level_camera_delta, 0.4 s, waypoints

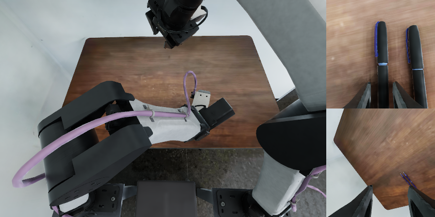R -9 262 336, -32 88 36, 61 48 -63, 39. L 109 537 246, 11 78 61, 97 4 -22, 24. Camera 555, -2 90 44, 100 3 0

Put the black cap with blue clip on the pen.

R500499500501500499501 L476401480501500496501
